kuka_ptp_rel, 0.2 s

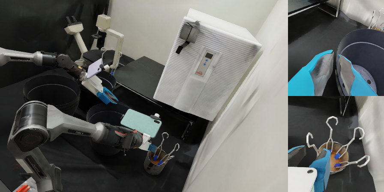R joints -41 74 -45 55 27 50, 359 -474 124, 76 -24 -61, -10 -96 26, 41. L joints -36 119 -110 -36 33 170, 451 -222 174, 38 -79 -49, -84 -52 18, 2. Camera -262 -538 775, 81 21 -55, 42 -86 28

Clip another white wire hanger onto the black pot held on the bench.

R: PTP_REL {A1 0.54, A2 1.12, A3 -0.30, A4 1.06, A5 -0.85, A6 -0.94}
R: GRIP(41.9)
L: GRIP(0.0)
